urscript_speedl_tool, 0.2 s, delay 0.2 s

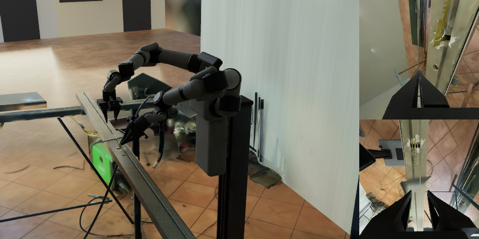R -300 635 1739, 1 100 -2, -93 0 -36, 35. L -231 676 1581, -71 64 -30, 59 77 22, 2. Base. Camera 1817, 0 34 94, 100 0 0

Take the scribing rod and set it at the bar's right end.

speedl(in_tool([0.011, 0.003, -0.007, -0.02, 0.01, -0.01]), a=5) # right
rq_move(152) # right
speedl(in_tool([0.000, 0.000, 0.000, 0.00, 0.00, 0.00]), a=5) # left
rq_move(255) # left
set_base([0.000, 0.000, 0.00])
